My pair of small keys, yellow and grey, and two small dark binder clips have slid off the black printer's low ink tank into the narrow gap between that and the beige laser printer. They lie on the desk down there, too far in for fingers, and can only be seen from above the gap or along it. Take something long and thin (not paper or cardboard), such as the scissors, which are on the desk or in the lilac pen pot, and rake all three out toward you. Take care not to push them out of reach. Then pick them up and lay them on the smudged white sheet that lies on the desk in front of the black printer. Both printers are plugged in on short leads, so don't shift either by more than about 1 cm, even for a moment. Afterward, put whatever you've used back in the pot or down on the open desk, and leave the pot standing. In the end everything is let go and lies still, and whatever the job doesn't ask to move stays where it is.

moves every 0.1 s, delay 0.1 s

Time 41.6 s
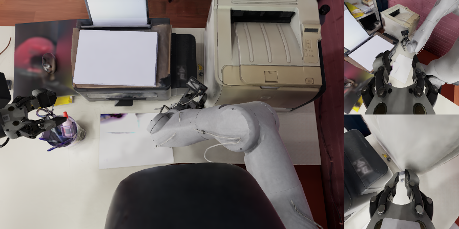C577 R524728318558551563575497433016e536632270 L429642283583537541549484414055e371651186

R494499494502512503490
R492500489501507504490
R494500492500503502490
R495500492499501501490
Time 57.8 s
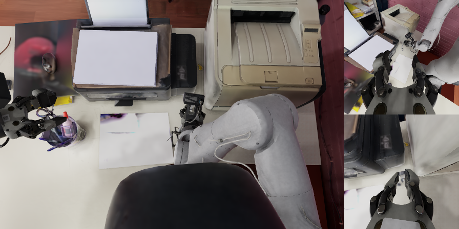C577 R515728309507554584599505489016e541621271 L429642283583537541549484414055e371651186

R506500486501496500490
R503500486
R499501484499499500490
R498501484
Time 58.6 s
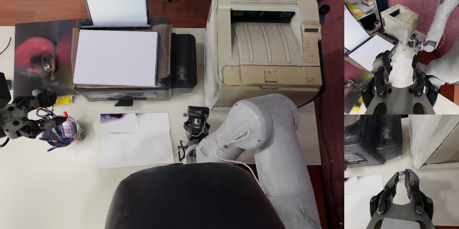C577 R517727299503553585600505493016e541621271 L429642283583537541549484414055e371651186

R499489499
R499490503
R500493505500502500490
R501494506499503499490
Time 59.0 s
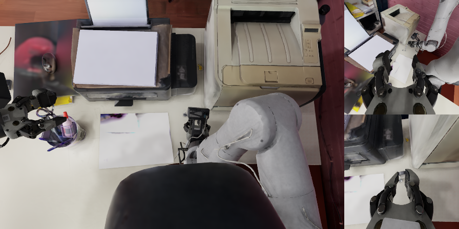C577 R517725298504554584600505493016e541619270 L429642283583537541549484414055e371651186

R501494511499506499490
R502495514500508499490e495493497
R501495515500509499490e493493497
R499495514499508498490
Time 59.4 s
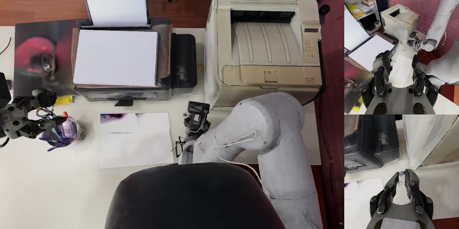C577 R518723301512555583599503483016e541617270 L429642283583537541549484414055e371651186

R499495515499508498490
R500495515499508499490
R500496515499508499490
R500496514500508499490
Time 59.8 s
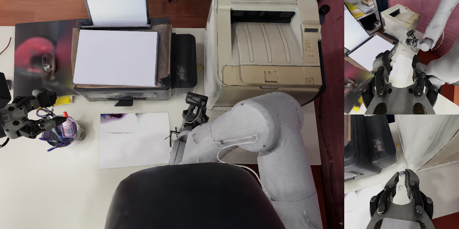C577 R519722308525556579595498470016e540616269 L429642283583537541549484414055e371651186

R501496514500508498490
R501498514499509498490
R501498515499509498490
R500498512499507499490
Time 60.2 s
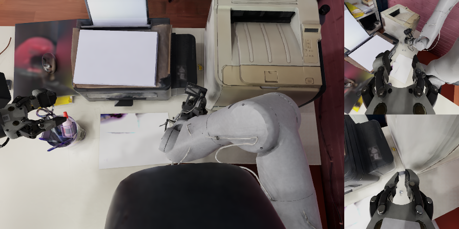C577 R520720313536556575591495460016e539616269 L429642283583537541549484414055e371651186

R501499511501503499490
R502499512503500498490
R504500513504499497490
R505500514504499497490
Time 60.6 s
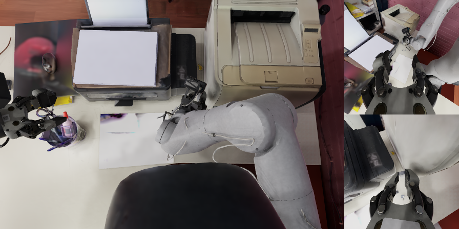C577 R521720318540554574590494456016e538617269 L429642283583537541549484414055e371651186

R505500514503498497490
R503500510
R502500510
R501500512
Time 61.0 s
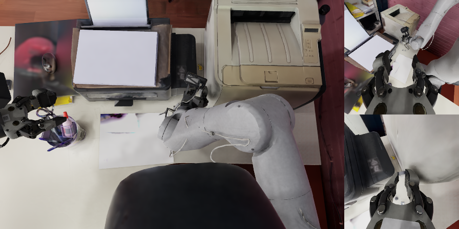C577 R522720323540550577590493458016e538619269 L429642283583537541549484414055e371651186

R502500515
R502500515
R502500512
R502500512e507507503
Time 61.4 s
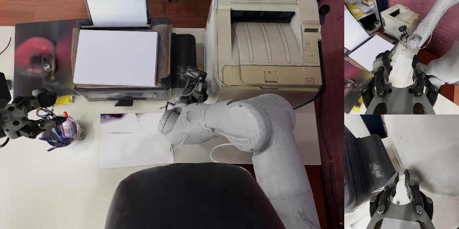C577 R522719329540550577590493458016e539620270 L429642283583537541549484414055e371651186

R502501514e509509503
R502502515501501501490
R501502514
R501502514
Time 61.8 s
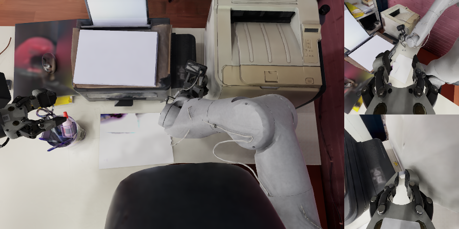C577 R522720334540549577590493458016e541622271 L429642283583537541549484414055e371651186

R501501515500500501490
R501501512e507507502
R501500512e507508502
R501502512
